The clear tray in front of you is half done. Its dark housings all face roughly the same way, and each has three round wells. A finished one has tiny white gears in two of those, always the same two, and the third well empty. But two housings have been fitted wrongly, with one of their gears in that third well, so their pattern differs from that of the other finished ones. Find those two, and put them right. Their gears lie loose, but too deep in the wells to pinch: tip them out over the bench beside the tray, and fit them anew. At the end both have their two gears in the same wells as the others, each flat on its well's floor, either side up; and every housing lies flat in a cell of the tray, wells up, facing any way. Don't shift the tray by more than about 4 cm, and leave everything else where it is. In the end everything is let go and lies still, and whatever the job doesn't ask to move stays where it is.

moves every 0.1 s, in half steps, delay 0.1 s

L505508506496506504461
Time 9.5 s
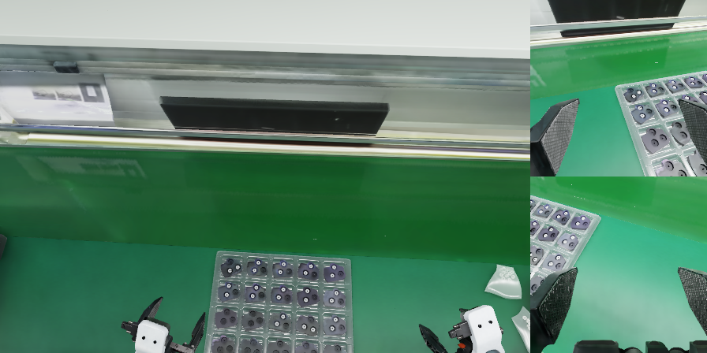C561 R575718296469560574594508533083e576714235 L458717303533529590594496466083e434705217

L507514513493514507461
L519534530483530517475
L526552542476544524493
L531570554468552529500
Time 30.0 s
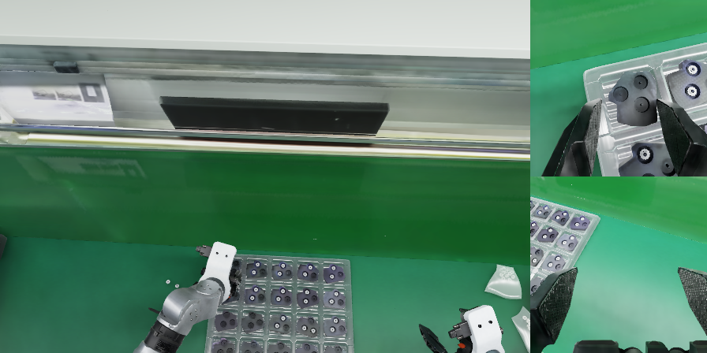C561 R575718296469560574594508533083e576714235 L476752332519578560596499471044e444714269

L504466502
L498464500498508500482
L492462497496516500482
L475474490490534505490
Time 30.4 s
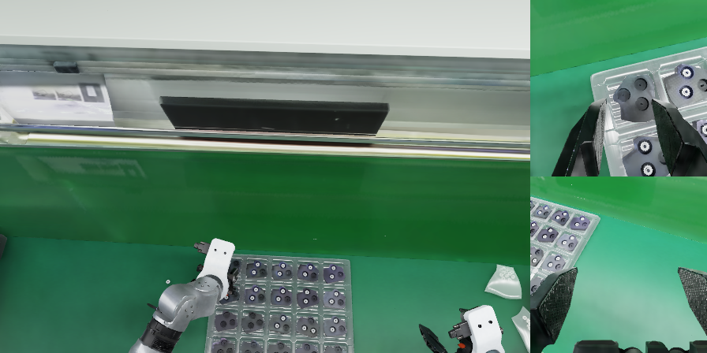C561 R575718296469560574594508533083e576714235 L475747332519578559595500469032e443712270

L467488485487548509500
L446500481483558516500
L442506477481562516500
L436506477481564516500
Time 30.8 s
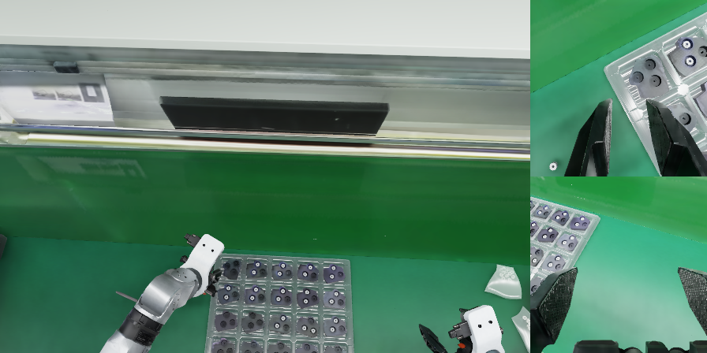C561 R575718296469560574594508533083e576714235 L468744329530584546582502443027e436701271

L438508477481564516500
L432514476483562517500
L428520476483560517500
L430526480487546515500
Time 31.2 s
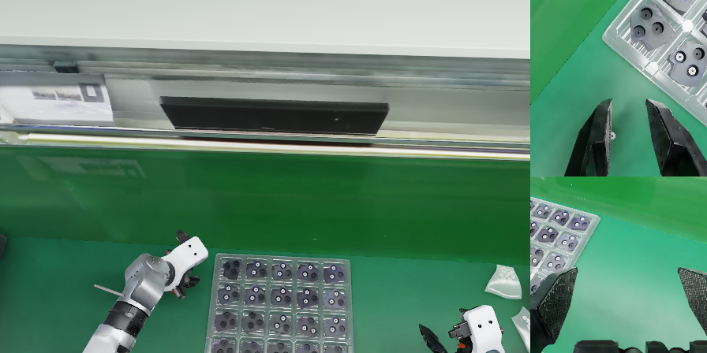C561 R575718296469560574594508533083e576714235 L458745325537590523555499416027e433693272

L432528484493534511500
L453524488496518504500
L465522493500508502500
L482512498
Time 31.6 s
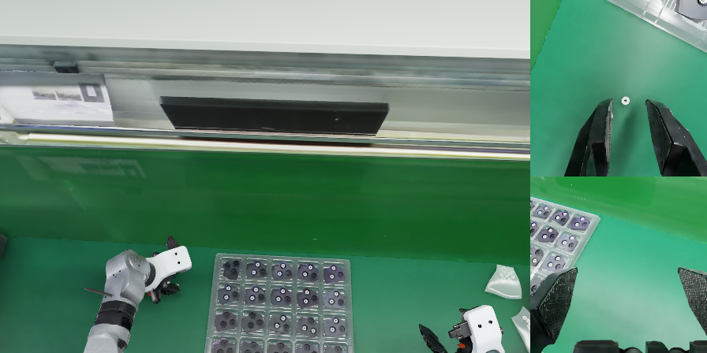C561 R575718296469560574594508533083e576714235 L448750322536593512538498407027e434693272

L490504501
L494498503
L494498503
L494498503
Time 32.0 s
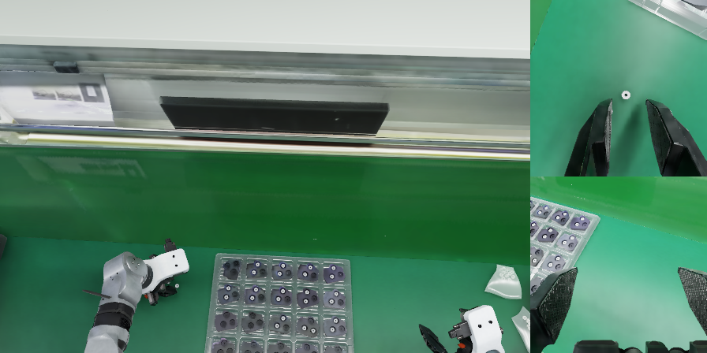C561 R575718296469560574594508533083e576714235 L447751322536593512536498407027e434694272

L494498503
L496498502
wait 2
L498508504500498500490
L499516506500498500490
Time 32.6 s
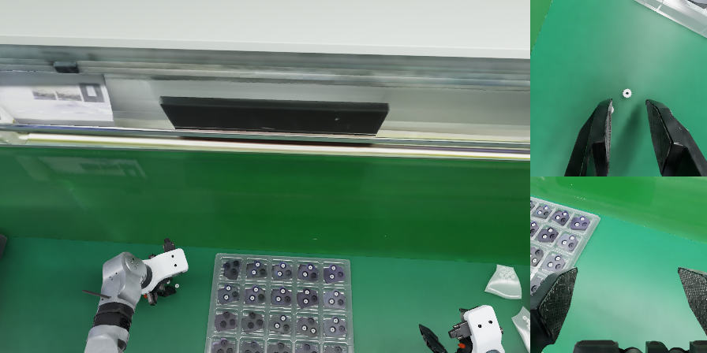C561 R575718296469560574594508533083e576714235 L447751322535593512537498407025e434694272

L501520506500498500494
L500520502
L500516500
L500514498
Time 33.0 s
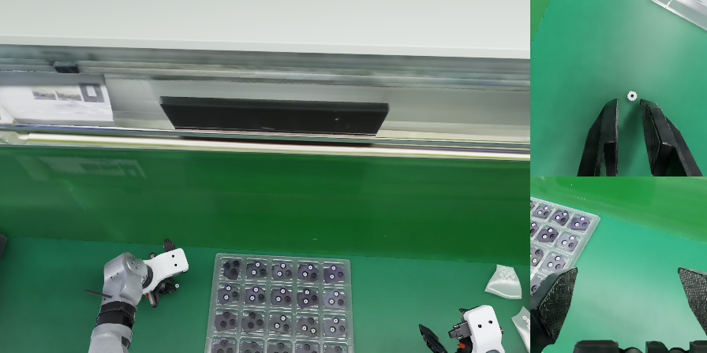C561 R575718296469560574594508533083e576714235 L447753323536593513538498408017e435696273

L502508498500502500489
L502506498500502500489
L502504498
L502504498
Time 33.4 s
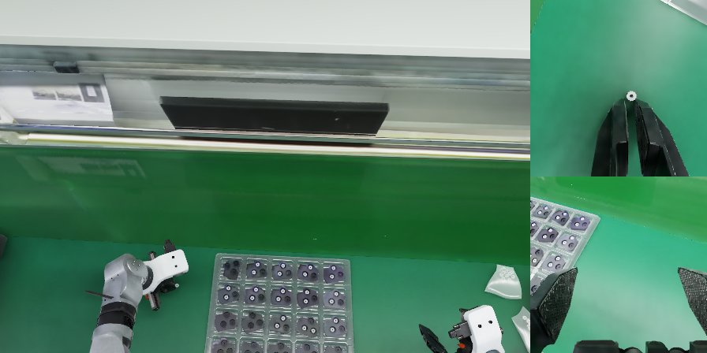C561 R575718296469560574594508533083e576714235 L447755323536592513538498408006e436696273

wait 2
L500486500498500500506
L500470500
L516456503
L533450509
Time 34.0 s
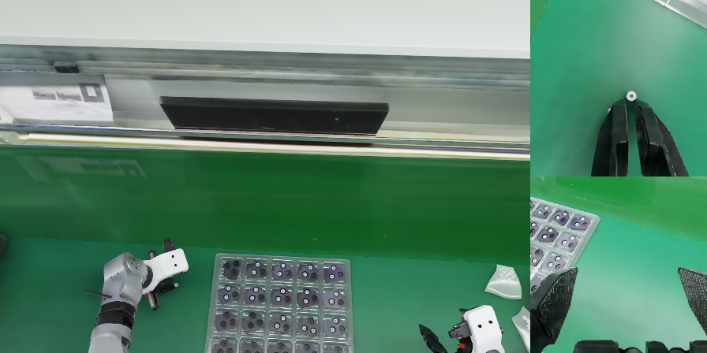C561 R575718296469560574594508533083e576714235 L447753323535593512538498408006e436695274

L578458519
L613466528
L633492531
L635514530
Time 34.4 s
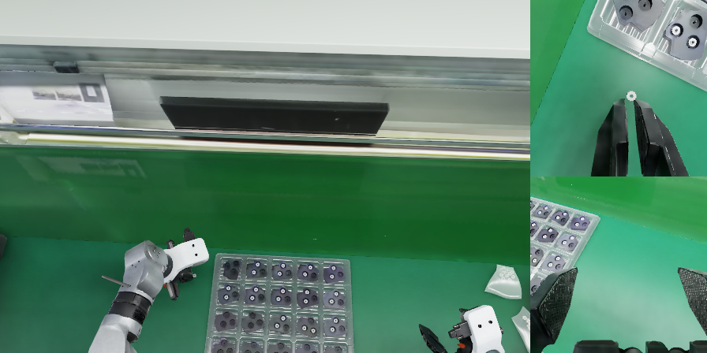C561 R575718296469560574594508533083e576714235 L460747326535593512537498407005e438693277

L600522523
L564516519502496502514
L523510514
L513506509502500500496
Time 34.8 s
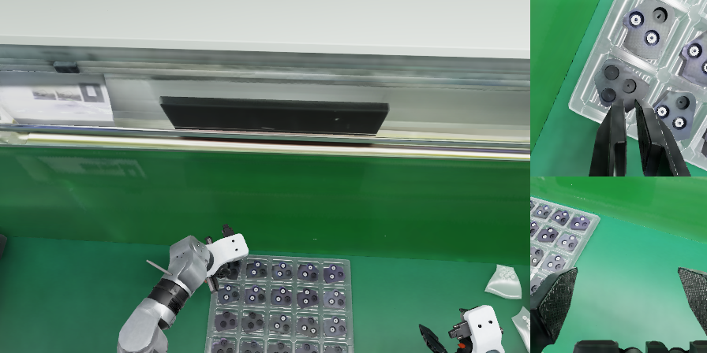C561 R575718296469560574594508533083e576714235 L477751329535593511538497407011e447696283

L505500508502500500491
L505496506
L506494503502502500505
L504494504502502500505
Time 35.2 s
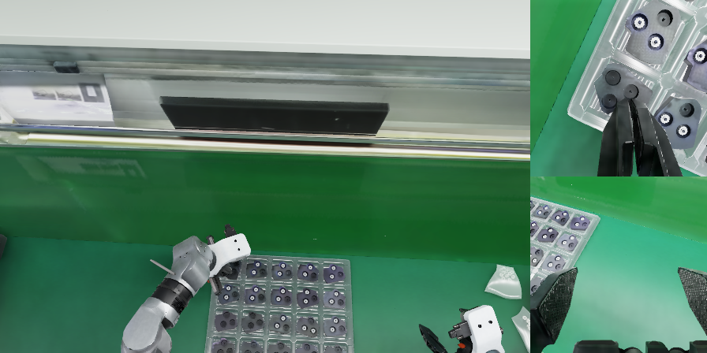C561 R575718296469560574594508533083e576714235 L477752330535593511539497408001e448697283

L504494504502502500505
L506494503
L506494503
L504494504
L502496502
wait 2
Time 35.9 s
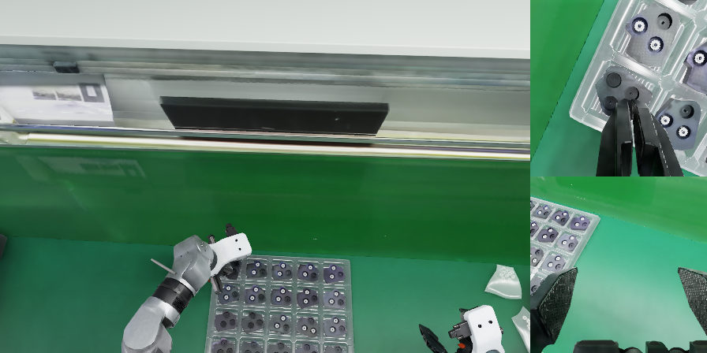C561 R575718296469560574594508533083e576714235 L478752330535593512538498408002e448697283

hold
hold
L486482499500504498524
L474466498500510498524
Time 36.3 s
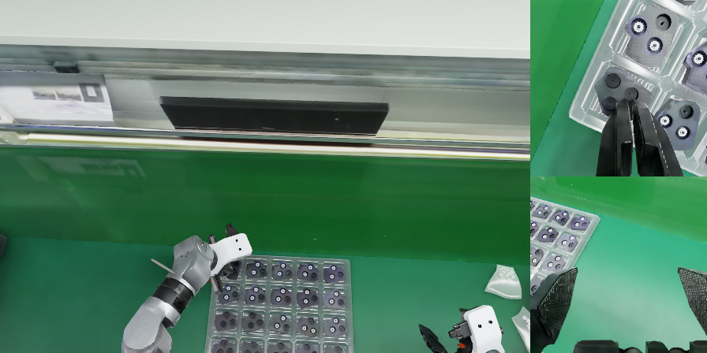C561 R575718296469560574594508533083e576714235 L478751330535593512538498407007e448697283

L445478493500514500513
L425500486500516500500
L429518488500510500500
L443524491
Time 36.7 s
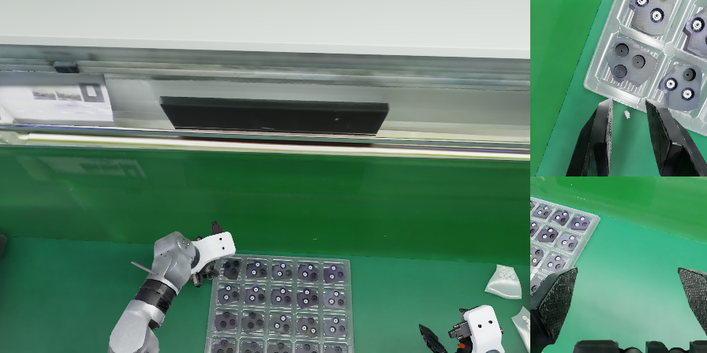C561 R575718296469560574594508533083e576714235 L468748329536593511531499405025e444694281

L471518492
L482510496
L492506495
L494506495
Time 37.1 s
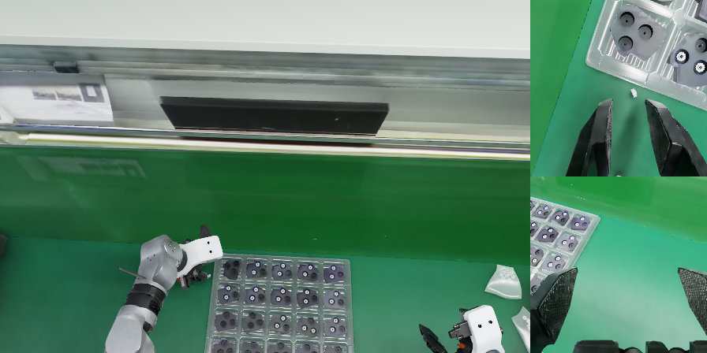C561 R575718296469560574594508533083e576714235 L464750329537592510529499404025e442695280

L495506494
L494506495
L496504496
L496504498
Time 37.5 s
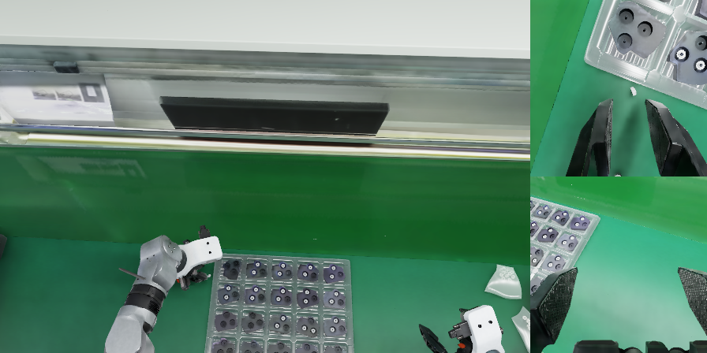C561 R575718296469560574594508533083e576714235 L464750329536593510529499404025e442695280

hold
hold
hold
hold
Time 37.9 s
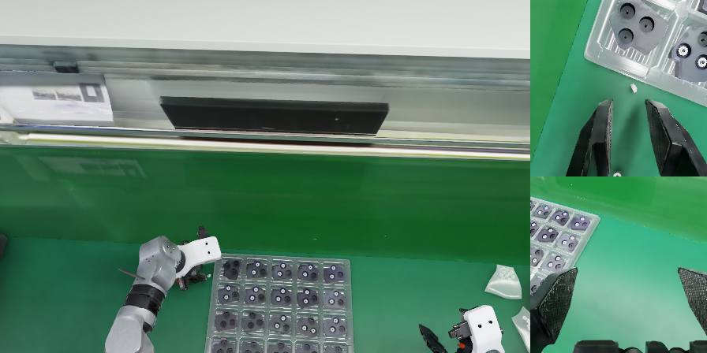C561 R575718296469560574594508533083e576714235 L463751329536593510530498405025e442695280

L508502497500486500486
L514504495500470500486
L514504497500472498492
L510502501500486498500
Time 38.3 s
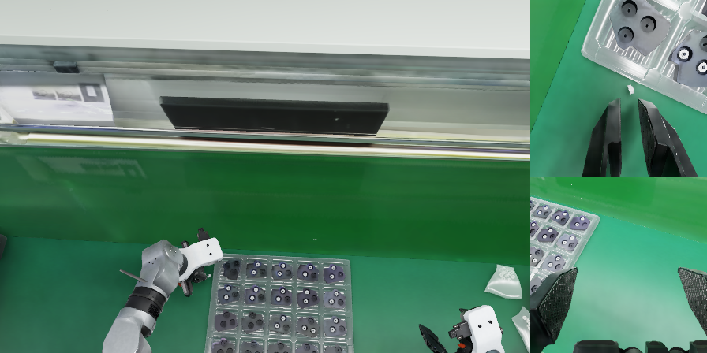C561 R575718296469560574594508533083e576714235 L463752328534593512536498407013e441695279

L502508504
L504514502
L504516502
L504516504
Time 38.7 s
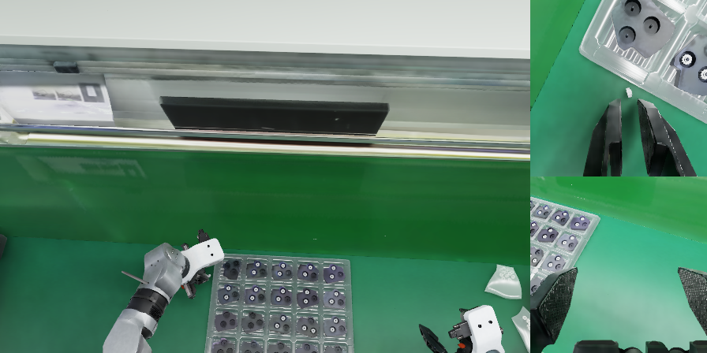C561 R575718296469560574594508533083e576714235 L464754327534593513542497409012e441696279

L502510504
L502504502
hold
hold
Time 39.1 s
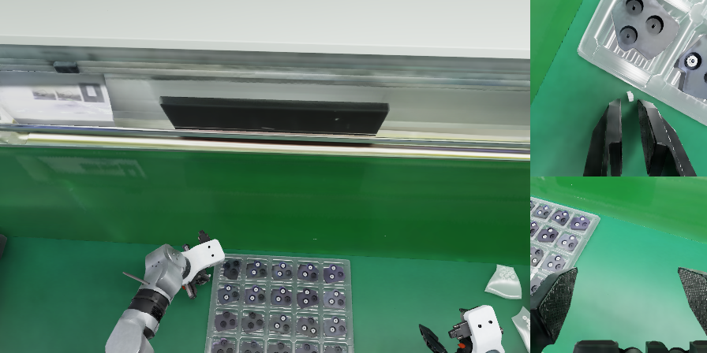C561 R575718296469560574594508533083e576714235 L464755328535593514542498409012e441697279

hold
hold
L500502500500500500488
L500502500500500500488
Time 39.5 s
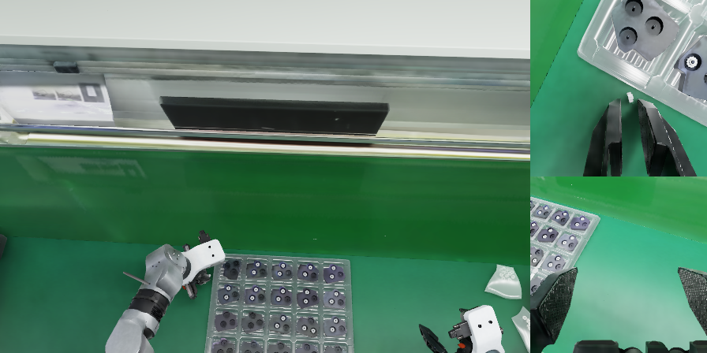C561 R575718296469560574594508533083e576714235 L465755328535593514542498409008e441697279

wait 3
L500492500
L500484500
L500484500
L498486504
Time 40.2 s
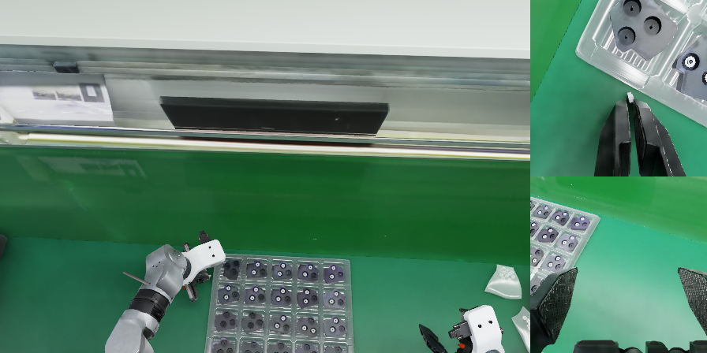C561 R575718296469560574594508533083e576714235 L465755327534593513542497409004e441697279

L501488506
L501488506
L501488506
L501488506
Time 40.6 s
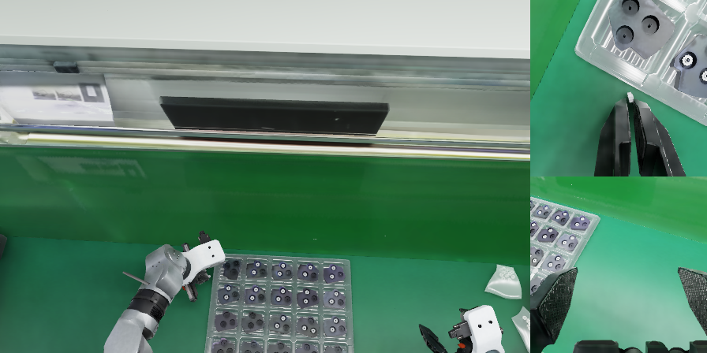C561 R575718296469560574594508533083e576714235 L464754327534593513542497409004e441697278

L501492506
L500496504
hold
hold
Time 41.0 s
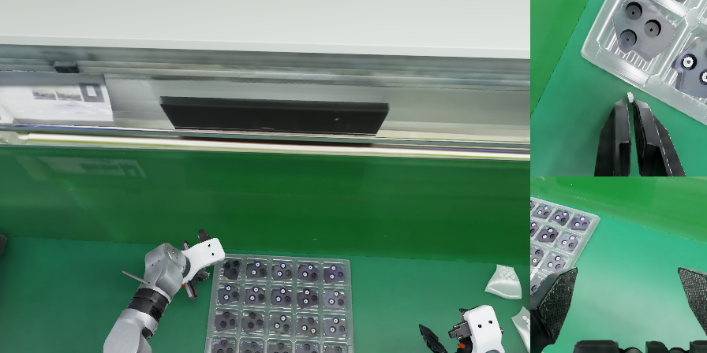C561 R575718296469560574594508533083e576714235 L464753328534593514542498409004e441696278

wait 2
L500488498506498503498
L498476498511498507497
L493480493521496514498
L491494489528496522498
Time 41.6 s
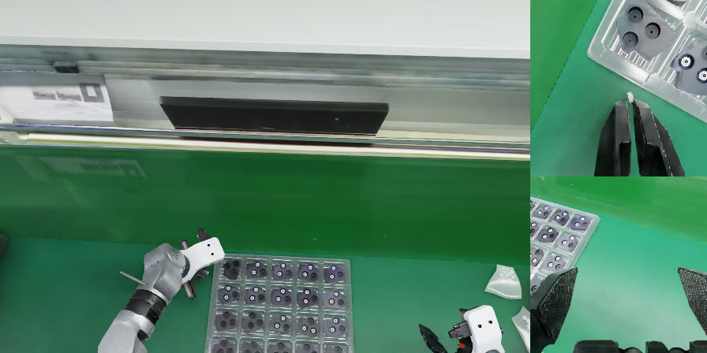C561 R575718296469560574594508533083e576714235 L464750328531593519543504410004e439695277

L489500487536496527498
L489498489541496529498
L487498489543494528498
L485496491543494528498
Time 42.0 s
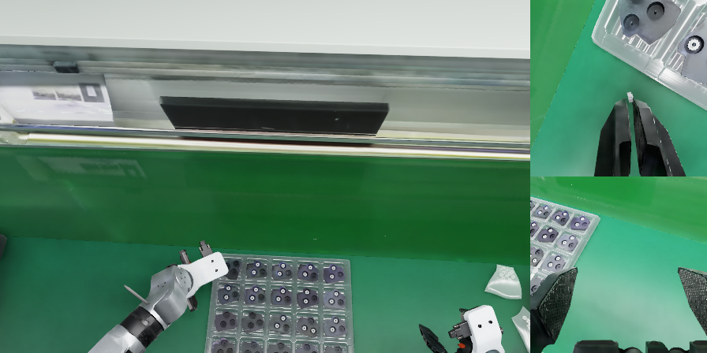C561 R575718296469560574594508533083e576714235 L461751326516591539543529414004e434695271

L485496491543494528498
L481496492541494529498
L481494492532496523498
L483494493524498518498
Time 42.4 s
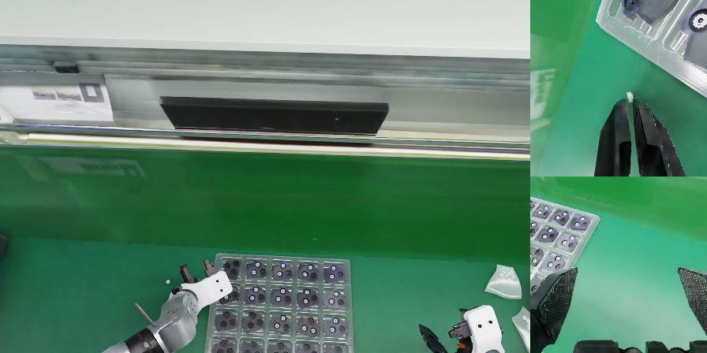C561 R575718296469560574594508533083e576714235 L459751324502582557540552424004e432698267

L486500497515500511498
L488510497506500505498
L492514499
L494518499
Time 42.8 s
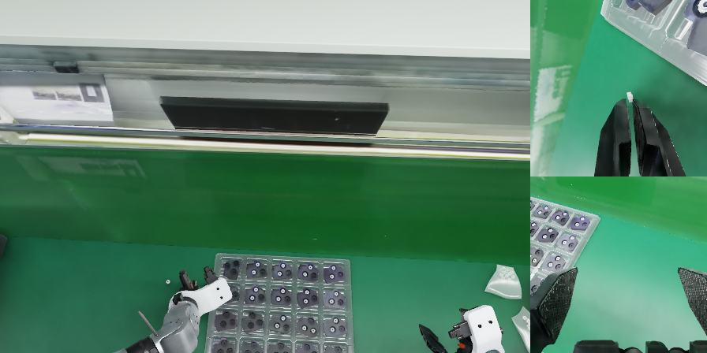C561 R575718296469560574594508533083e576714235 L457751323497576565536561430004e431700265

L496520496
L498520496
L498514496
L498510496
